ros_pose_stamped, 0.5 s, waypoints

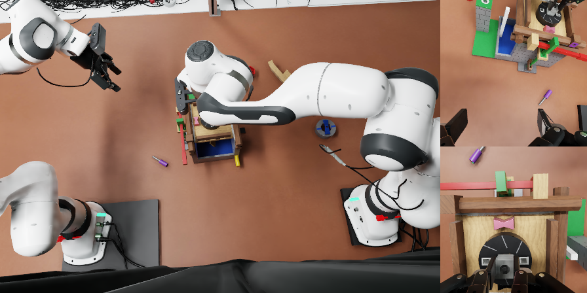R 316 47 219, 0 -2 -100, 100 7 0, 26. L 433 351 275, -20 -50 -84, -95 -10 28, 88. Camera -165 28 1171, 35 -1 -94, -6 -100 -1
right_pose: {position: {x: 0.3164, y: 0.0475, z: 0.2189}, orientation: {x: 0.683, y: 0.731, z: -0.006, w: 0.005}}
right_gripper: {position: 0.0257}
left_pose: {position: {x: 0.4335, y: 0.3509, z: 0.2749}, orientation: {x: 0.737, y: -0.614, z: 0.089, w: 0.267}}
left_gripper: {position: 0.0884}

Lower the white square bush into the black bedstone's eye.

right_pose: {position: {x: 0.3163, y: 0.0473, z: 0.2230}, orientation: {x: 0.683, y: 0.731, z: 0.001, w: 0.002}}
right_gripper: {position: 0.0000}
left_pose: {position: {x: 0.4333, y: 0.3507, z: 0.2750}, orientation: {x: 0.737, y: -0.614, z: 0.088, w: 0.267}}
